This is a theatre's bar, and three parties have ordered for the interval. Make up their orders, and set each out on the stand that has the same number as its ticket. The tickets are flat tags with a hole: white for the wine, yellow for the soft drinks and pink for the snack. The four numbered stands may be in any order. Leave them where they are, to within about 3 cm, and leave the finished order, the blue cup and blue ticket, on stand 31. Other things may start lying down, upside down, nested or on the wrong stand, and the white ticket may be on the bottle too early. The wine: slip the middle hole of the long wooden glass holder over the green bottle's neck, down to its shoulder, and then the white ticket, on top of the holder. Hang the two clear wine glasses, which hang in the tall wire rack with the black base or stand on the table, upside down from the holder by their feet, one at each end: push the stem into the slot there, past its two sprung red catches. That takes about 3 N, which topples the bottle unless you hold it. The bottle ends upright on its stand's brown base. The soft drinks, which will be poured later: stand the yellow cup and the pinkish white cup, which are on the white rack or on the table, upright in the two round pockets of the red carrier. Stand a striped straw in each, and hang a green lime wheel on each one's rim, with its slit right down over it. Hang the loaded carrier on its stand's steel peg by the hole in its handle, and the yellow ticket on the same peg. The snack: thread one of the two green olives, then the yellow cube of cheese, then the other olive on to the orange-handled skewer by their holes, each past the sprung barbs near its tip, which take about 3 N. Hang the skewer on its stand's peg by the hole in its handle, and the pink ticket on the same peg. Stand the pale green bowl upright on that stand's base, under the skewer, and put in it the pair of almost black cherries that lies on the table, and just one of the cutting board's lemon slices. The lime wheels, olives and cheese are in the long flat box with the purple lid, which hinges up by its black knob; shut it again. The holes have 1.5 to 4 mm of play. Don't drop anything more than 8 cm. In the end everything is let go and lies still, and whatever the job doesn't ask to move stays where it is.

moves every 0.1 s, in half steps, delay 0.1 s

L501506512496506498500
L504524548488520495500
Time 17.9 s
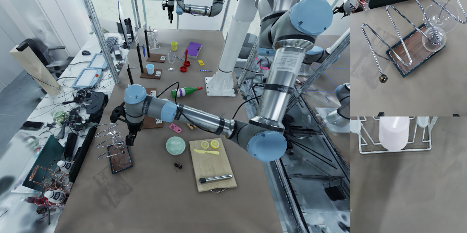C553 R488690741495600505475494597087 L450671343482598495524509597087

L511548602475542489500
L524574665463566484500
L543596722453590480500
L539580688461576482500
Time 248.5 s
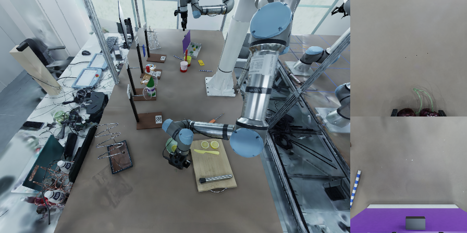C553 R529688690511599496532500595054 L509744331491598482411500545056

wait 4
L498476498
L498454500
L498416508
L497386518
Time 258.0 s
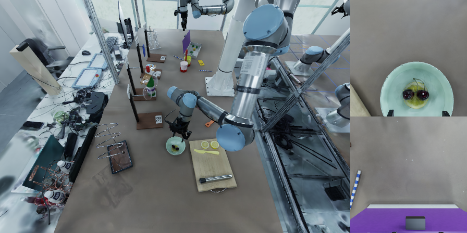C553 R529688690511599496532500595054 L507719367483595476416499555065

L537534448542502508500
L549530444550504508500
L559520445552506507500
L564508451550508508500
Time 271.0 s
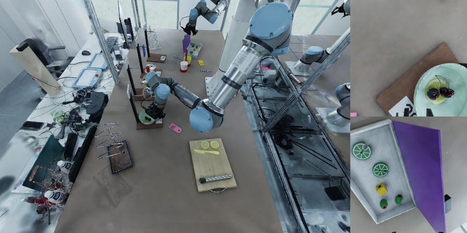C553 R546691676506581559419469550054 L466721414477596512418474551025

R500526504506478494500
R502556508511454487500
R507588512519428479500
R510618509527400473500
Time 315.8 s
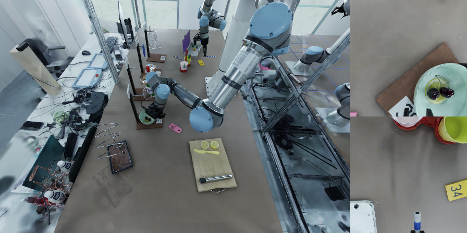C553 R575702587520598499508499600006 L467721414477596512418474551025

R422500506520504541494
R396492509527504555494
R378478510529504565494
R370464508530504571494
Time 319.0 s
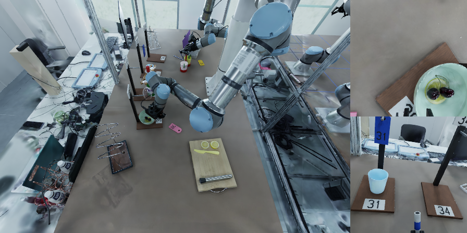C553 R515692584421556527518478596006 L467721414477596512418474551025

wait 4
R502512500
R504524502
R504534502
R506542502
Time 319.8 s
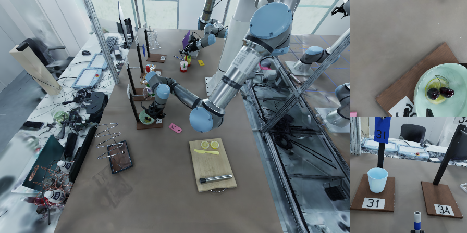C553 R515694584421556527518478596006 L467721414477596512418474551025

R504538502
R506540502
R506540502
R506544502
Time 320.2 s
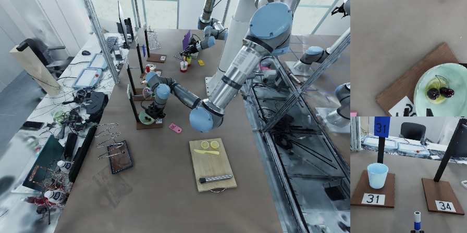C553 R516699585422556527518478596006 L467721414477596512418474551025

R506546500
R506548500
R506548502
R506548502
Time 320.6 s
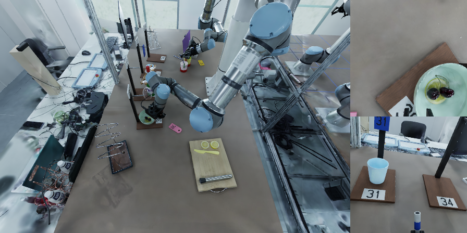C553 R517704585422556527518478596006 L467721414477596512418474551025

R506544502
R506544502
R506544502
R506546502
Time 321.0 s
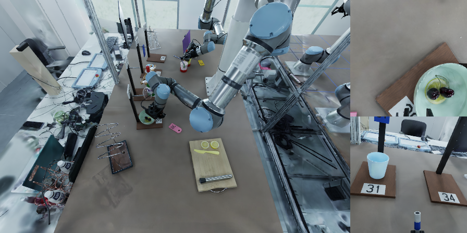C553 R518710585422556527518478596006 L467721414477596512418474551025

R506548502
R504542502
R502530500500500500522
R502518500500500500522
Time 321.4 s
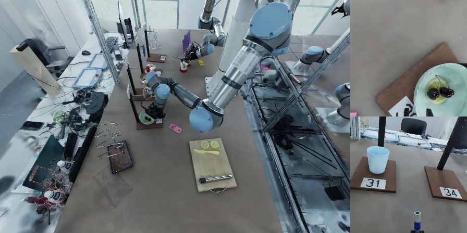C553 R518715585422556527518478596006 L467721414477596512418474551025

R500510500500500500522
R500504500500500500522
R500502498500500500508
hold
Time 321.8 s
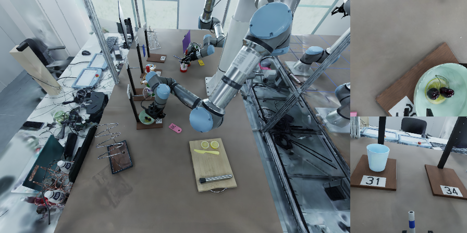C553 R519717585422556527518478596028 L467721414477596512418474551025

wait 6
R514488497
R530478493
R541450486
R551426481
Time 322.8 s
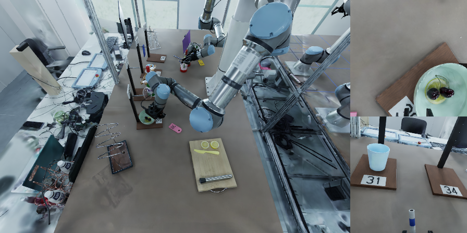C553 R520716585422556527518477596028 L467721414477596512418474551025

R547416484
R541416486
R528436491
R518458495
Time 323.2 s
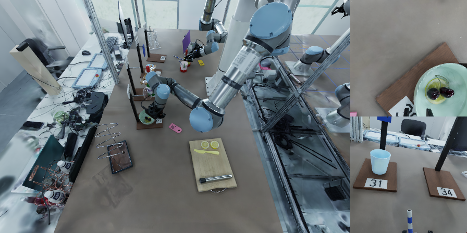C553 R526707583422556527518478596028 L467721414477596512418474551025

R508476498
R504486500
R502492500
R500494500
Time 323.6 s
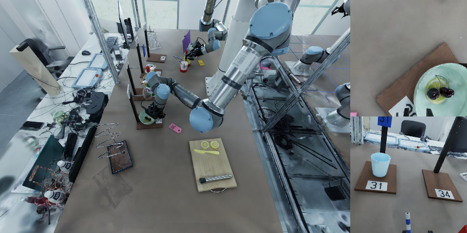C553 R527704582422556527518478596028 L467721414477596512418474551025

hold
hold
hold
hold
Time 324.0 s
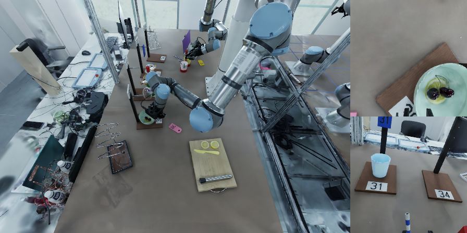C553 R527703582422556527518478596028 L467721414477596512418474551025

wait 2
R486490509500504498500
R452458534498514494500
R409410569495526488500
R373354606491538480500
R356304635485544475500
R387334612485536479500
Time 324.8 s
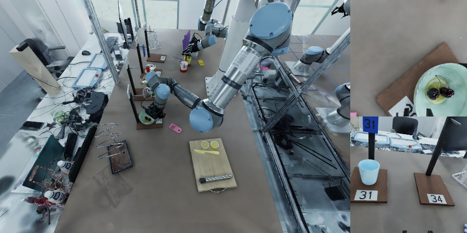C553 R518694589427560534526478594028 L467721414477596512418474551025

R402314617479534479500
R423310614475528481500
R441312607473522483500
R460340588475516487500
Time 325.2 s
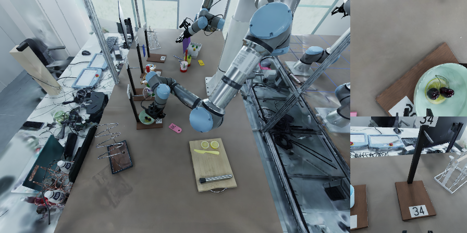C553 R503668606440570539539484591028 L467721414477596512418474551025

R479388559482510491500
R490432535488506495500
R497464518494502496500
R498484508
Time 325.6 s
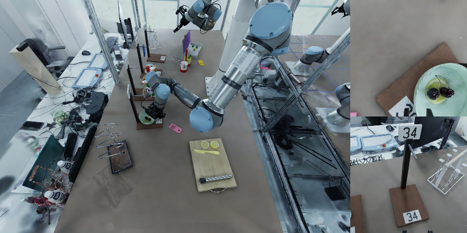C553 R501656612444574536542489590028 L467721414477596512418474551025

R500492504
hold
hold
hold
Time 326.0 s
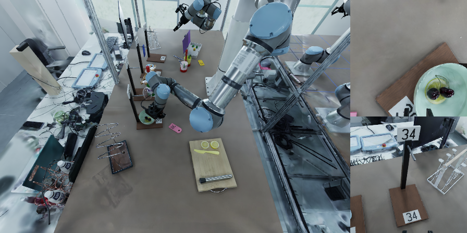C553 R501654613444575535542489590028 L467721414477596512418474551025

hold
R500510498
R502532496498502498500
R504568494494504496500
R508612492490508494500
R516656495486512491500
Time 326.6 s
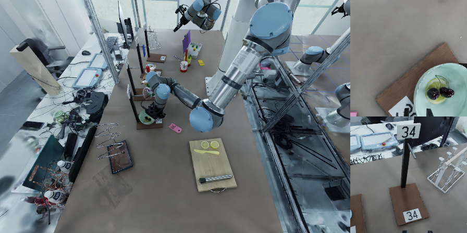C553 R501657613445576535543490590028 L467721414477596512418474551025

R528694505481514489500
R541726518479516487500
R556746537479518485500
R550694536483514487500
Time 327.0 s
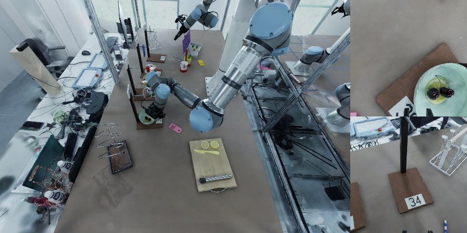C553 R503678613450580532547495588028 L467721414477596512418474551025

R561698553483516487500
R572696571485516485500
R584702588483518485500
R591698602485518485500
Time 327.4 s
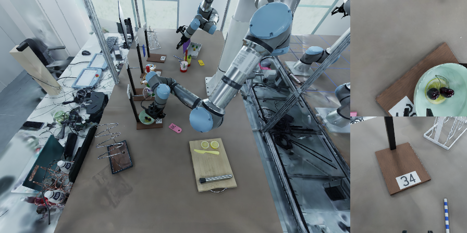C553 R510703618457585529553498585028 L467721414477596512418474551025

R591676606487518487500
R583644600489516489500
R564606581492512490500
R545568556496508494500
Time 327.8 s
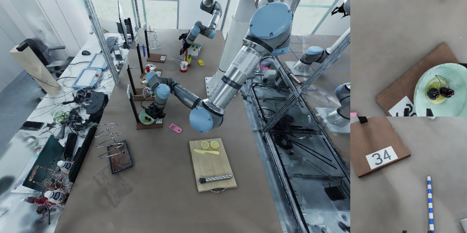C553 R520724630464589526559500581028 L467721414477596512418474551025

R528540535498504496500
R515522519
R509512512
R504508508
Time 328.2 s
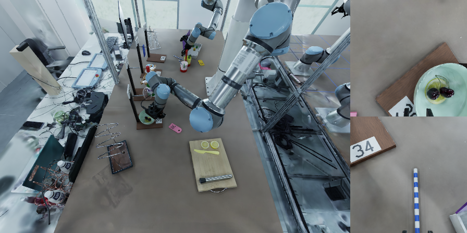C553 R524730634466590526561500579028 L467721414477596512418474551025

R504506506
R502504504
R502504502
hold
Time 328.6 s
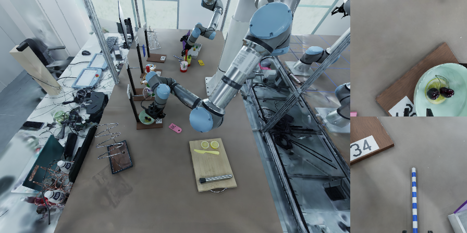C553 R525731635466591526561500579028 L467721414477596512418474551025

hold
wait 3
R494510500
R492520504
R488532505
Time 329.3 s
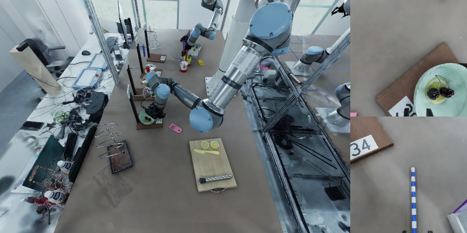C553 R525732636466591526561500579028 L467721414477596512418474551025

R486538507
R486534507
R486536507
R484538509
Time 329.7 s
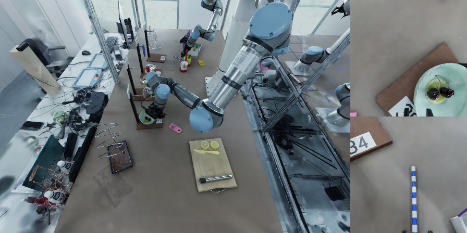C553 R523736636466590526561500579028 L467721414477596512418474551025

R484540509
R482542509
R484540509
R486530507
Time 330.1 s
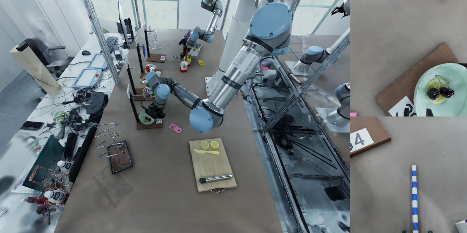C553 R522740638466590526561500579028 L467721414477596512418474551025

R490520504
R494510502498500500472
R496504500498500500472
R498502498500500500472
